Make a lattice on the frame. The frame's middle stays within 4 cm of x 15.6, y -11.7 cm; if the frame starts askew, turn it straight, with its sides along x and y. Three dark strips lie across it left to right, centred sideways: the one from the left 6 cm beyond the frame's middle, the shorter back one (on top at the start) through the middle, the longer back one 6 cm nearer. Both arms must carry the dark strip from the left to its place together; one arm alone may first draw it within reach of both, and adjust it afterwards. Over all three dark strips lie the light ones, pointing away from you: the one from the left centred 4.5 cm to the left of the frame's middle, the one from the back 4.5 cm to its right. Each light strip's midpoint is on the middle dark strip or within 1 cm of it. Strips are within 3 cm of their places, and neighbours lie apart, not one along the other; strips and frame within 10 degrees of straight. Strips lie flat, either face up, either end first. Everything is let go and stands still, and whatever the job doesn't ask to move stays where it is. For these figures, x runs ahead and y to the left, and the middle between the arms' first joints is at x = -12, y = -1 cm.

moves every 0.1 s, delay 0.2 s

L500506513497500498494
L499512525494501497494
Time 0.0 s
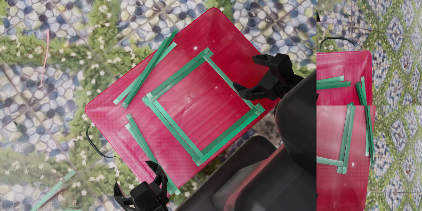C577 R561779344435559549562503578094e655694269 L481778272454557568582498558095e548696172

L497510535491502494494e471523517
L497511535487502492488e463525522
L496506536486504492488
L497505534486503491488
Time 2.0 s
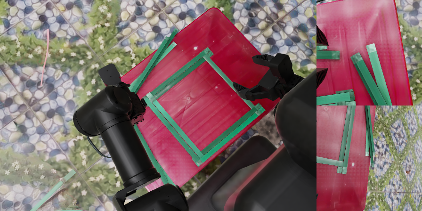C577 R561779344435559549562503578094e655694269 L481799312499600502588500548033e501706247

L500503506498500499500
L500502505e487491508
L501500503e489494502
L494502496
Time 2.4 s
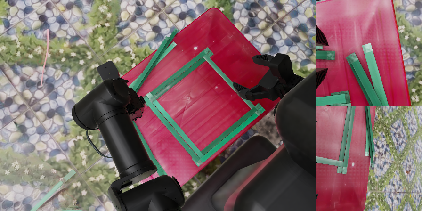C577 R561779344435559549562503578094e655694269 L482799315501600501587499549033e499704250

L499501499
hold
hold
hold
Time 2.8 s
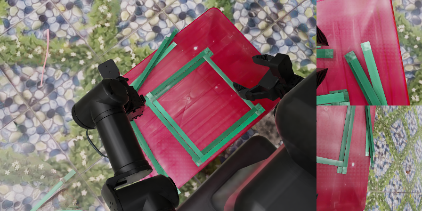C577 R561779344435559549562503578094e655694269 L481800314500600500588500548033e496702251

L496505501
L493510503
Re511498516 L493511501
Re514498521 L496509500
R488503498500498499494 L500507500e491493503
R477507496499499499494 L501504501e491493502
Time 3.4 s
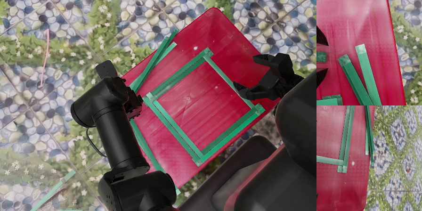C577 R562779345436559549563503578094e656695272 L478804315500600500587500548033e495700253

R470508493498498497494 L494503496499500501494
R468510489498497495488e490515522 L498502499500500500494
R467508486497495494488e491515526 L499501500500500500488
R469509481496493492488 L499500500500500500488
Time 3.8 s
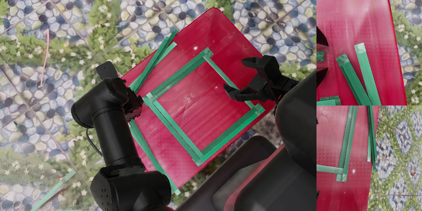C577 R552783342438563547562502579087e653699277 L479805315500600500587500549029e493699254

R471507479496493490488 L499500500500500500488
R471506477496493490488 L500500500500500500488
R472505476495493490488e476516519 L499498500500500500490e493496499
R474506474495492489488e473516521 L499496500500500500491e491496498
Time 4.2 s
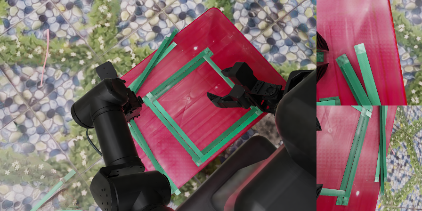C577 R542788334445575536553498585072e646705284 L479805315500600500587500549015e492699253

R476505475496491488488 L489497493499494502492
R477505472495492488488 L488498491500487501495
R478506471494493488488 L487501487500484500495
R480506471495493488488e460511512 L487501486500483499504
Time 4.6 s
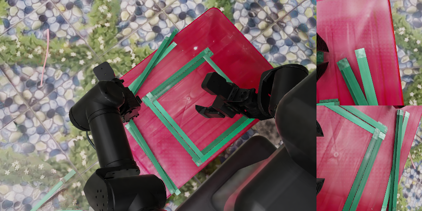C577 R534792322456587525543496590057e634711290 L476804313499600500583501556014e490699251

R481505470495492489488e460509512 L488501486500482499500
R483506472495492489488 L487501485501482500500
R483506470495493489488 L489501485501483500500e499508477
R483506469496493489489 L489501485500483499500e498506479
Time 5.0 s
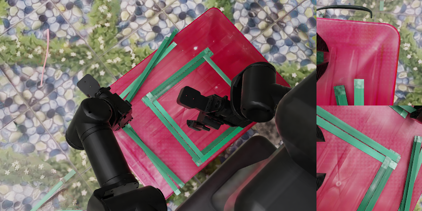C577 R527795310471595514533497594043e618715293 L471804308500600500566500575014e491703243

R484506468496493490493e461500523 L488501484499483500500
R487506472496494491500 L491501486500483500500
R494505488499497494500 L495501490500490500500
R494504489500497496500 L496501492500492500500
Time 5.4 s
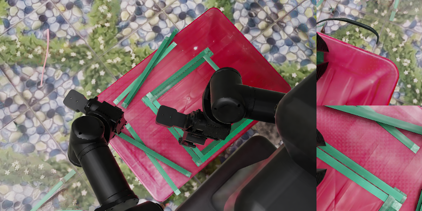C577 R521797297484599504524500597033e603715297 L466804302500600500546500589014e491706236

R493503483499497496500e481495519 L495499494501490500500
R493503484499497496500 L496501492500490500500
R497504492500498497500 L497501493500493500500e497500490
R497502492 L498500495500494500500e496500491
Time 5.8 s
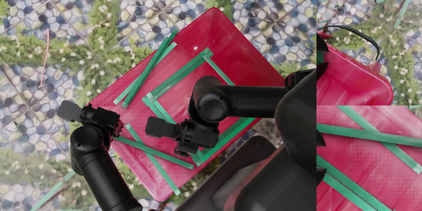C577 R518798291489599502521500598033e595714304 L464804299500600500534500594014e493707232

R496501491500499499500e490496510 L496500493499495501500
R496501492e490496510 L498500496500495500500
R498502497 L498500496500496500500
R500502496 L498500497500496500500
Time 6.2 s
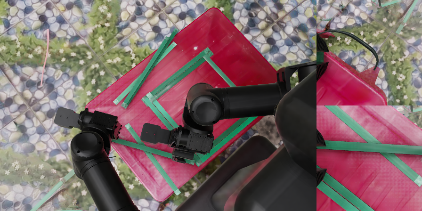C577 R517798287490600501520501598033e592712307 L463804297500600500526500596014e493708229

R498501494500499499500 L498500497500495500500
R498501493e491496509 L498500497500495500500
R498501497 Le496499495
R501501501 Le495498496
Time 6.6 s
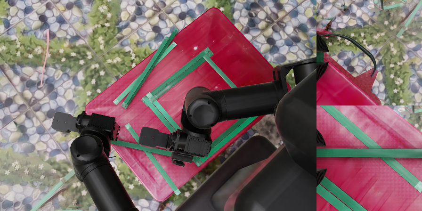C577 R516799284491600501520501598033e590712309 L462804295500600499520501598014e494708228

R501501502
hold
hold
hold
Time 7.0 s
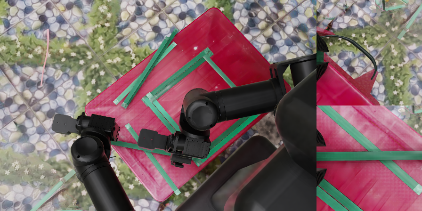C577 R516799284491600501519500598033e589711310 L462804295500600499520501598014e493708227

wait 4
R499506499
R498512499
R498512498
R498510499e491495507
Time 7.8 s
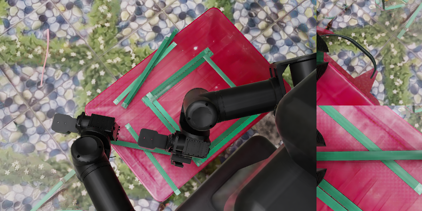C577 R516802285491600502520500598033e588711311 L462804295500600500520500598014e493708227

R499507499e492496507
R500505502
R501502500500499499494
R500499499500500500494 Le494497497
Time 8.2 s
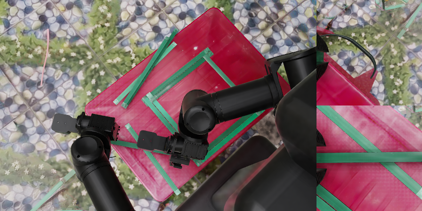C577 R516805284492600502519500598033e585709312 L462804295500600500520500598014e492708227

R499497498500500500488 Le494497497
R499498498500500500488e497497506
R499499499499500500488e496497508
R500500502501499500488
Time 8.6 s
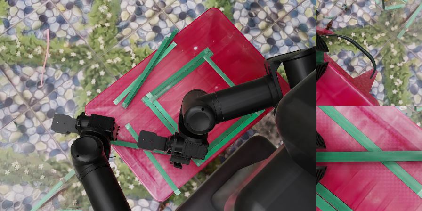C577 R515804284492600501520501598022e585709313 L462804295500600500520500598014e491707226

R501499501500500500490 L500499500
R500497499500500500492 L500498499
R500496499500500500492 L500497499
R501495499499500500495e499498507 L501496499
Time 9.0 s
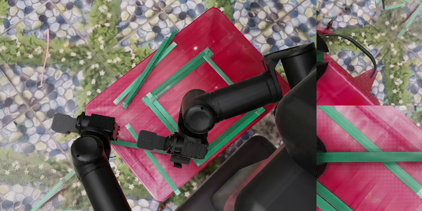C577 R515804285492600502519500598014e584708315 L462804296500600500520500598014e491707226

R501492500499500500495e501497510 L502493501
R501491503500499500504 L502491502
R501494501 L501495501
R501498499 Le496498498
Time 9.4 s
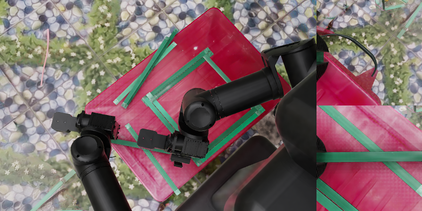C577 R516802285492600501519500598014e585708317 L463801296499600500520500598014e491707225

Le496498498
hold
hold
hold
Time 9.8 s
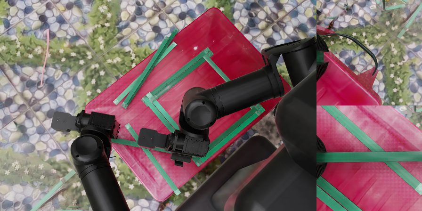C577 R516801285492600502519500598014e586708319 L463801296500600500519500598014e491707225

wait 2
R505496508500498500500 L504497504500498500500
R510494517500495500500 L509494508500495500500
R515495527500492500500 L513494510501491500500
R516496530500489500500 L514496509501489499500
R516497531501488500500 L515497508500488499500
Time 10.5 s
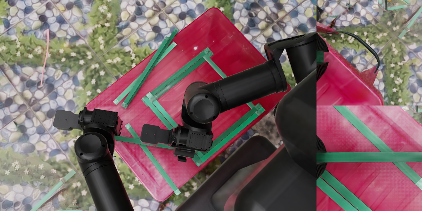C577 R519799291492600500513501599014e588707323 L466799298499600500513500599014e494709225

R515498531501487500500 L515498507500488500500
R516499532501487500500 L516499506500487500500e510504497
R516499532501487500500 L517499506500487499500e508503497
R515499531501487500500 L518499505500488500500
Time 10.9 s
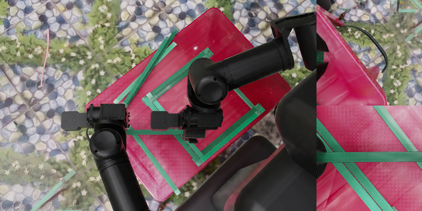C577 R526798304491600499495500600014e592702335 L471798301500600500495500600014e500711225

R515499532501486499500 L519500505500487500500
R516500533501486499500 L521501505500486499500
R515500534501486499500 L521500506500486499500e510503502
R514501533501486500500 L522501506500486499500e507502502
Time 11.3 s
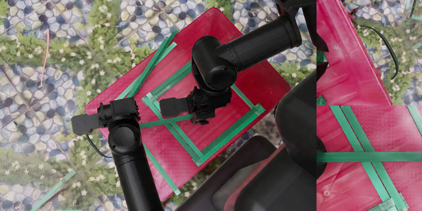C577 R531798316492600498476500597014e594695345 L478798304500600500476500597014e505713226

R513501533501486500500 L521501507500487500500
R514502534501486499500 L524502508500487500500
R515503533500486499500 L526503507500487499500
R515504533500486499500 L527504508500487499500e510501510
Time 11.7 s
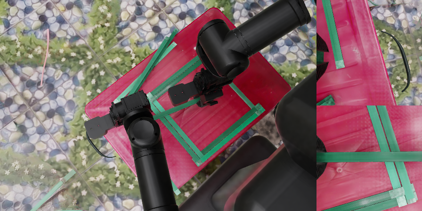C577 R535798329492600496457500590014e596686354 L486798307499600500457500590014e510714228

R515505534501486499500 L527506508500486499500e508499512
R513507533501487500500 L526507511500488500500
R514508533501489500500 L526508512500489500500
R513509525501493499500 L521510510500493500500
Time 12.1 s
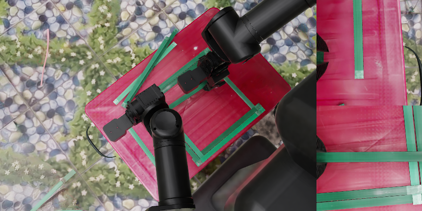C577 R540800341493600495440500580014e597679360 L496800310500600500440500580014e515714233

R511510517500496499500 L515511508499496499500e495496515
R506509510 L507508505
R503506507 L502505504
R502504503501500499515 L501504500500500500515
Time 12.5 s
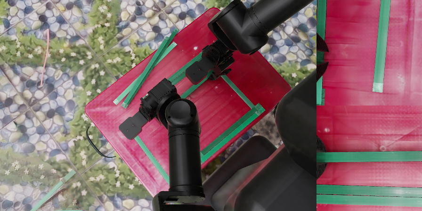C577 R544804348493600494434500575014e599677361 L502803314501600500435500576014e518713238

R502502502501500499515 L501502499500500500515e488498501
R501498501500500500513e505501500 L500498499500500500512e485498500
R501495501500500500505e507500501 L498493501500501501505
R495489503501499500500 L500489498500503500505
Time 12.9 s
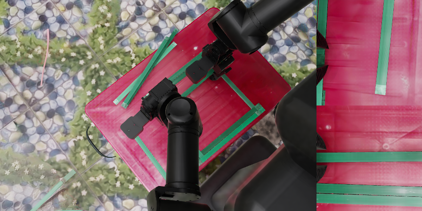C577 R544804349494600494434500575027e599677361 L503804314500600500434500576026e515713239

R489485504501498501500 L499487494500505500500
R478485509502496501500 L497487488500510501500e475498482
R472488511503494501500 L498487484500514501500e468496478
R467491512504493501500 L494489482500516502500
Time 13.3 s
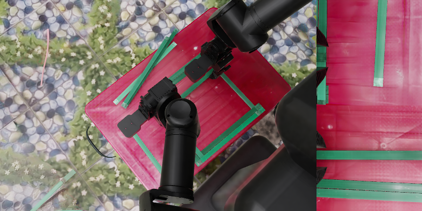C577 R541800350494600495432500573028e597676362 L502799312500600501440500580031e509712235

R469494513504493501500 L497491483500517502500
R468496513504493501500 L497493481500516502500
R469497514503494501500 L497494480500516501500
R469498513503494501500 L496496479500516501500e475490479
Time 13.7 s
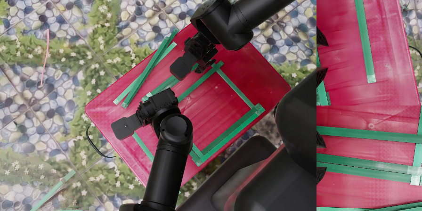C577 R527797354493600499425495566028e588674360 L500795305497600501461497592031e498710226

R469499515504494500500 L496497479499516501500e475488480
R469501513504494500500 L495496480500516502500
R470501514503495501500 L495497481500515501500
R483501511502497500500 L498499487500509500500
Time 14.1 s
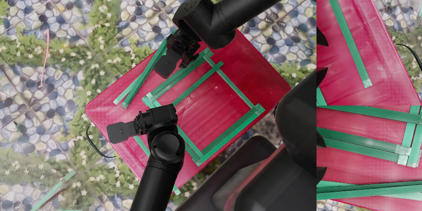C577 R514797358492600502419492558028e579675356 L497793297495600502483497598031e490707217

R486502509502498500500 L498499489500508501500
R485502508502497500500e492510488 L498500488500509501500
R484502507502497500500e492510487 L496501486500508501500
R487502505 L497500490500506500500e488490493
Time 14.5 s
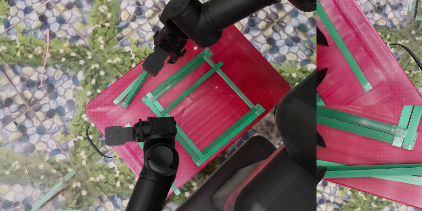C577 R507797361492600505416490554028e573677351 L496793291494600503497497600031e485703212

R488501504 L499501491500504500500e489492496
R491501505501499500500 L498501493500503500500
R493501504 L499501494500502500500
R494501504 L498501495500502500500
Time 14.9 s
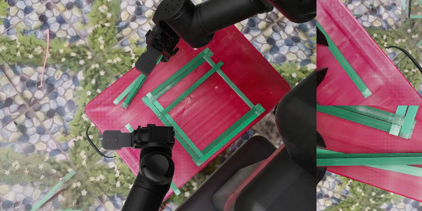C577 R502798362491600505416490553028e570679347 L495793287494600503503497600031e481701209

R495502504 L499502495500502500500
R495502504 L499502494500502500500
R495501503e499507493 L500501494
R497500503e502506496 L501501496
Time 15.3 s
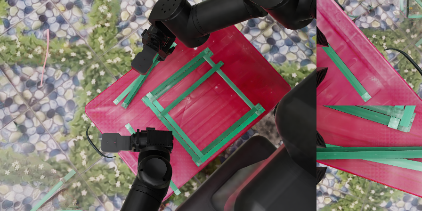C577 R499798363491600505415490552028e568681344 L494794286494600504506496600031e480699207

L502501498
L502501499
hold
hold
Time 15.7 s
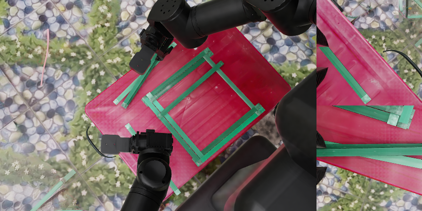C577 R499798363491600505415490552028e568682343 L494794285494600504507496600031e480699206

hold
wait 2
R502505500
R503509499
R502509498
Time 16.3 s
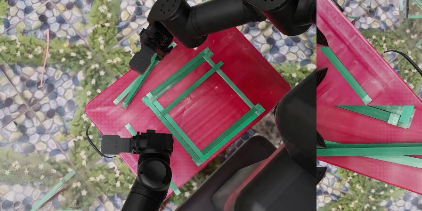C577 R499799364491599505415490552028e568683342 L494794285494600504507497600031e480699206

R501506498
R501506500
R500506499
R500507499
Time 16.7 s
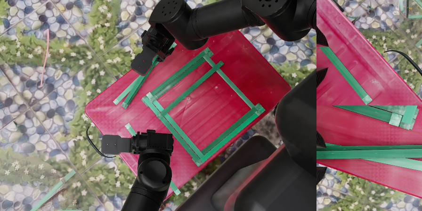C577 R500802364491600505416490553028e567684340 L494794285494600504507497600031e480699206

R500506499
R500505500
R500502500
Re503503500
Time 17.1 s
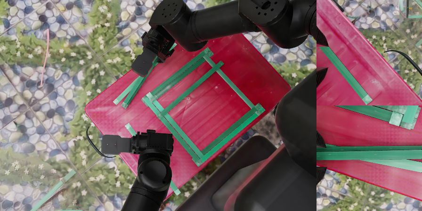C577 R500804363491599505416490553028e566686337 L494794285494600504507497600031e480699206

hold
R500501498
hold
hold
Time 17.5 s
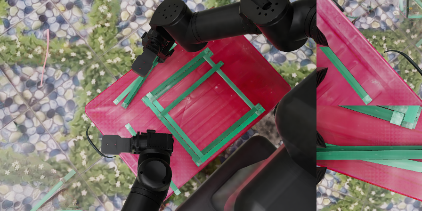C577 R500804364491599505415490552028e566687336 L494794285494600504507497600031e480699206

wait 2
R501500498500499500494
R502500497500499501494
R503500498500500501488
R504500498500500500488
R503500499500500500488
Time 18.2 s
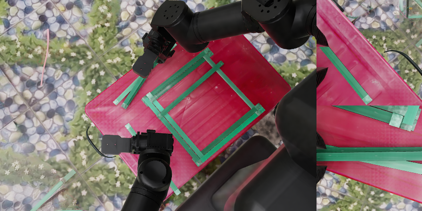C577 R500804363491599505415489552022e568687338 L494794285494600504507497600031e480699206

R501500499500500500490
R500499500500500500492
R500497500500500500492
R502493499500500500495
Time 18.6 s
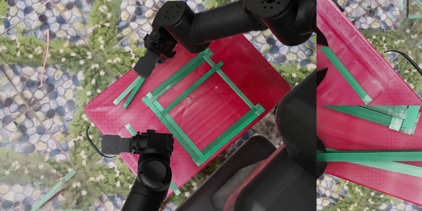C577 R501804362491599505415490552014e569686340 L494794285494600504507497600031e480699206

R503490499500500500504
R505486496
R507484492e520496519
R504489494e515500511
